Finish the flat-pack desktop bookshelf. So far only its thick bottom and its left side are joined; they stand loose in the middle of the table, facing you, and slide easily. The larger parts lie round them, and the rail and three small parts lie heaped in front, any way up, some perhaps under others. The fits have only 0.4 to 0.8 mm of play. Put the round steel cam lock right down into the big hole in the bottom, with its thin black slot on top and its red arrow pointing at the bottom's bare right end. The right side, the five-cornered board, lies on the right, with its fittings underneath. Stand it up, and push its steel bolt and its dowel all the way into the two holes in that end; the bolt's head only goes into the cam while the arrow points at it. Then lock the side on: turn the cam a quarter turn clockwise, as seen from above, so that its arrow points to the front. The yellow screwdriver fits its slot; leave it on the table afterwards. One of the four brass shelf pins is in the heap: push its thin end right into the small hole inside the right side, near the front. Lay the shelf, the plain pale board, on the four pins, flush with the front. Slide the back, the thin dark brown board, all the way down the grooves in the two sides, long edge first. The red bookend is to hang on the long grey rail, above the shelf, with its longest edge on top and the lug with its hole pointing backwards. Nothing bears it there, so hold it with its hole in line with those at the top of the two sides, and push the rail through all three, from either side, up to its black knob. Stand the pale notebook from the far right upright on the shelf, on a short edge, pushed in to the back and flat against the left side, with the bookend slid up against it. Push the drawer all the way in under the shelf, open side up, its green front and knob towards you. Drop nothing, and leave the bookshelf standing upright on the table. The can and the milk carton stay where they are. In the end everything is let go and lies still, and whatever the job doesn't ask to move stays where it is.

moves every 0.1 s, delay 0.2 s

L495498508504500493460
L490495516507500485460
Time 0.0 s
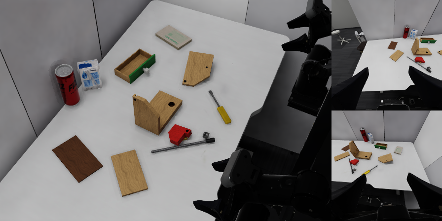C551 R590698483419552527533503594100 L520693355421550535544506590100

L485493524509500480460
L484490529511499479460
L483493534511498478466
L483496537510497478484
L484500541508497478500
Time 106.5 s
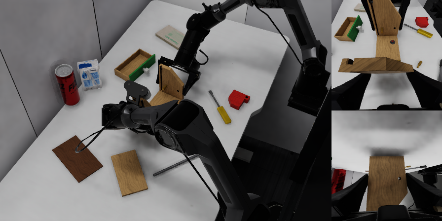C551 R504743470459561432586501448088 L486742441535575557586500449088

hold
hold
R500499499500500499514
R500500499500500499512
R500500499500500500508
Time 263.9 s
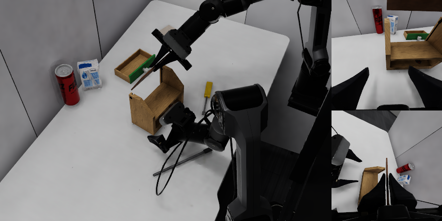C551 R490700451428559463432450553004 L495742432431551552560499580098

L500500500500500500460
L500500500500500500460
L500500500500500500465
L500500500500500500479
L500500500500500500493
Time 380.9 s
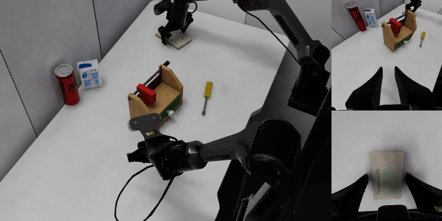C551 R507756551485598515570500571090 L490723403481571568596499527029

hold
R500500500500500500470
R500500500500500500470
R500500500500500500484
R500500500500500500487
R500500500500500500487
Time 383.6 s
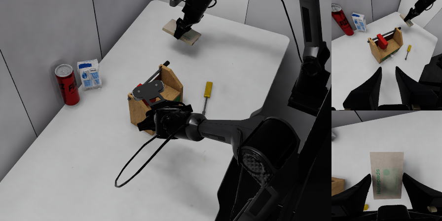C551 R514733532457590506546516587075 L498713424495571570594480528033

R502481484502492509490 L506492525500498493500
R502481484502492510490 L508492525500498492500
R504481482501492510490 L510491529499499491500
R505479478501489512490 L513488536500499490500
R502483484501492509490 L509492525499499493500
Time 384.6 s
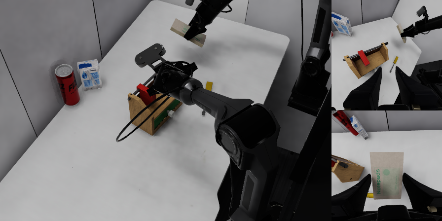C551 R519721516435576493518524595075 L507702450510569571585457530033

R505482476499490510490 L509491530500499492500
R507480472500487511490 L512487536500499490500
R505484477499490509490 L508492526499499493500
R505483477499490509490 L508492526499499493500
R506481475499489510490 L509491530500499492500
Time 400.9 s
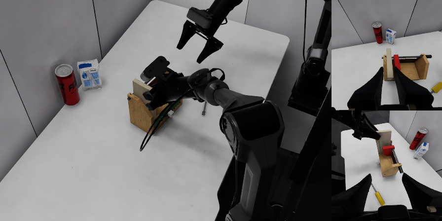C551 R516710475442563448433500574047 L490710439440563548562499578026

R501500499500500500476 L515491467498508498500
R501500500500500500492 L509500460497513498500
L505504467498513498500
R487500494504498499500 L502506474499513499500
R474501487509496498500 L501506477500513499500
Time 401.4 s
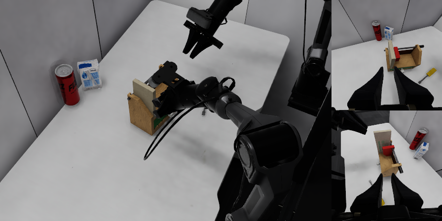C551 R516710475442563448433500574017 L494708426446567552570501571026

R463501484512496498500 L500506479500514499500
R473502490509499499500 L500502485501510500500
R483502497506501500500 L500499492502507500500
R479502494507499499500 L499501493502506500500
R482501495506499500500 L498503492502506500500
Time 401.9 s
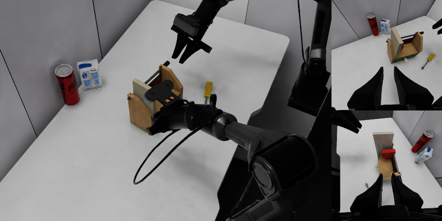C551 R507711470448570451428495569017 L494712417456570557580501560026

R474501490508498499500 L497506489501507500500
R481501494506499500500 L496505489501507501500
R477501492507499499500 L495508486501509501500
R481501493507499499500 L497507488501508500500
R479505492507499499500 L500511489501508500500
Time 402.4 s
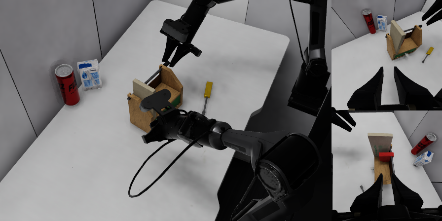C551 R498712466451575456425489565017 L493717412463571561586501551026

R482510492506498499500 L501513490501508499500
R484511493505498499500 L501514491500507499500
R486510494504498500500 L502513493500506498500
R488507495504499500500 L503511495501505498500
R490505496503499500500 L503509496501504498500
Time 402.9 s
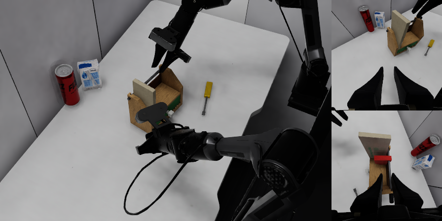C551 R491716464454579461423485562017 L492721406468571563590502544026

R490504496503500500500 L502508498501504498500
R491503496 L502507498501504498500
R492503496502500500500 L502507498501503498500
R492503496502499501500 L502507498502503498500
R494502498 L503505499502502498500
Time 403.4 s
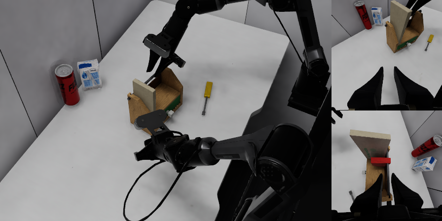C551 R488718462454581463422484561017 L491724404471572563592502540026

R497501498 L503502501502501498500
R498499499 L502500502
R498498499 L502500502
R498498499 L502500502
R498498500 L503500503
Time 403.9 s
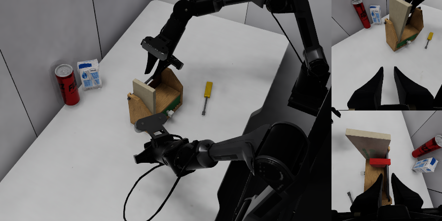C551 R487719462455581463422484560017 L492726404472572564592502538026

R498498500 L502500502
R498499500
hold
hold
hold
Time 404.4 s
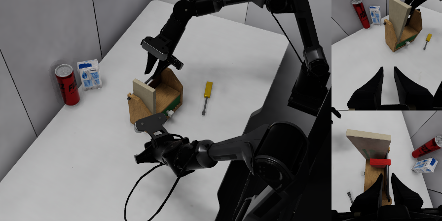C551 R487719461455581463422483560017 L492726404473571565592499539026

hold
hold
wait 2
R496506497
R492513494
R490517492
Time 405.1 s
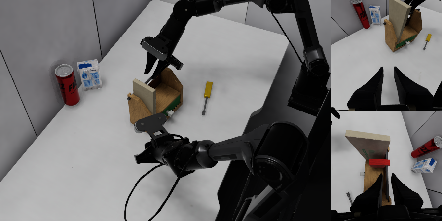C551 R487719461454581464422482560017 L492726404473571565592499539026

R490517491
R493510494
R493504493
R494500492
R495499493
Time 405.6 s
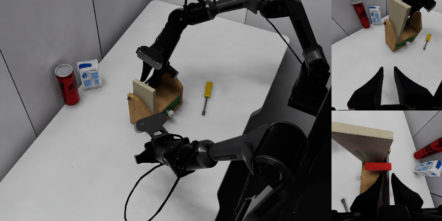C551 R483725458454581464421482559017 L492726404473571565592499539026

R496500493
R496500493
R496500492
R496500493
R497501493
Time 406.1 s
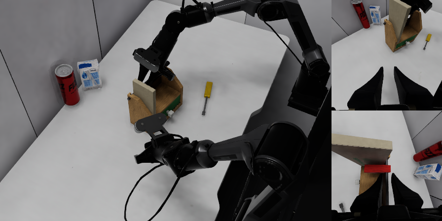C551 R481725456453581464422481560017 L492726404473571565592499539026

R500501495
R502501497
R502501496
R502501496
R502501496
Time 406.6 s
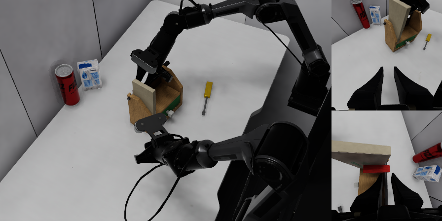C551 R479725455453581465422481560017 L492726404473571565592499539026

R502501497
R502501497
R502501497
R502501497
R502501497
R501500498
hold
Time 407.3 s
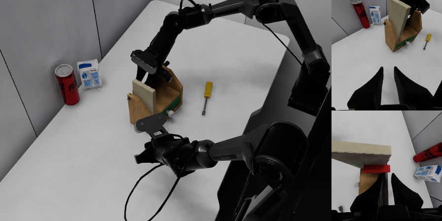C551 R480725455454581464422482560017 L492726404473571565592499539026

hold
hold
hold
R502498503500500500540 L500500500500500500540
R504497506500500500540 L500500500500500500540
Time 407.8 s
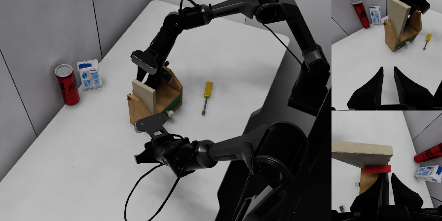C551 R480725454454581464422482560017 L492726404473571565592499539026

R509489511500500500537 L500500500500501500529
R514480515500500500518 L500500500500501500510
R525477518499503501506
R534479519497506502500
R536485518495507503500
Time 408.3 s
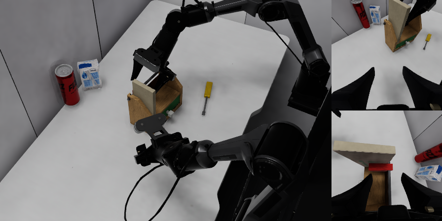C551 R484721455455582463421484559069 L492726404474571565592499538069

R535489517494509504500
R535491517494510505500
R537491516494511505500
R525493514496508505500
R526495513496508505500
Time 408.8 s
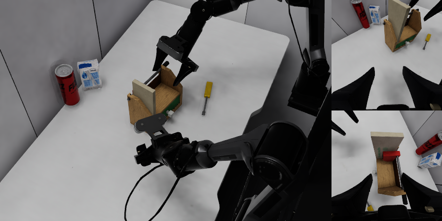C551 R502717458451577460428489568069 L492726404474571565592499538069

R531497513496509504500
R538498514494511504500
R526498512496509504500
R527499512496509504500
R531500512495510504500
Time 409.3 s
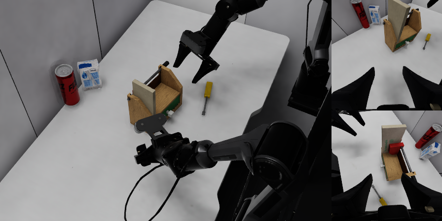C551 R516716460444572459435493576069 L492726404474571565593499538069

R537501512495511504500
R528501511496509503500
R523500511497508503500
R521500511498507503500
R520500510498506502500
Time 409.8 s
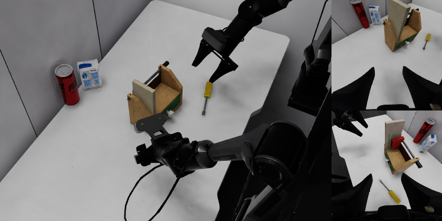C551 R528716461438567460444498583069 L492726404474571565593499538069

R517501509498506502500
R514501509499505502500
R512501508500504502500
R511501508500504501500
R510501508500504501500
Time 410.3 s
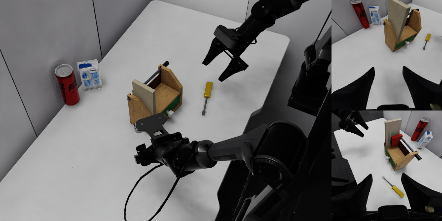C551 R535715462434564461449500586069 L492726404474571565593499538069

R510501508500504501500
R510501507499504501500
R507501507500503501500
R504501506
R503501505
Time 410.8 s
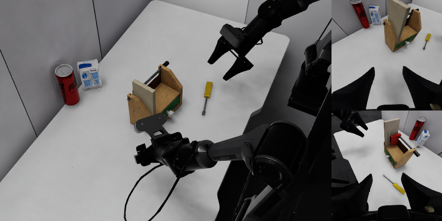C551 R538715464432563462452501588069 L492726404474571565593499538069

R503502504
R502502504
R502502505
R502501504
R501501502
hold
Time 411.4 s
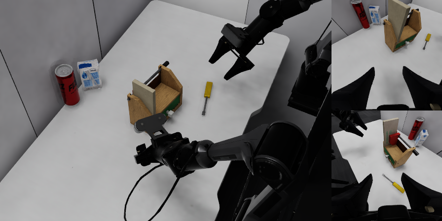C551 R539715465431563463453500588069 L492726404474571565593499538069

hold
hold
hold
hold
hold
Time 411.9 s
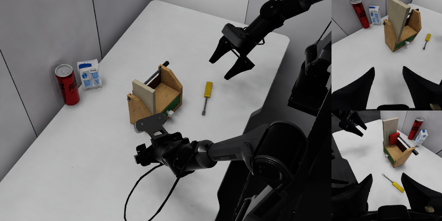C551 R539715465431563463453500588069 L492726404474571565593499538069

hold
hold
hold
hold
hold
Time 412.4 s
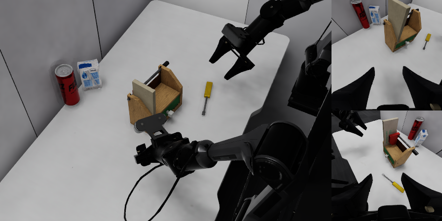C551 R539715465431563463453500588069 L492726404474571565593499538069

hold
hold
hold
hold
hold
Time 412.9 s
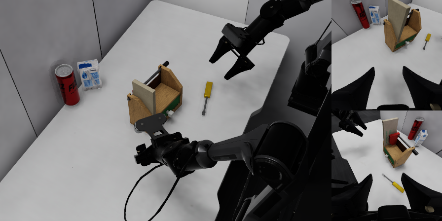C551 R539715465431563463453500588069 L492726404474571565593499538069

done
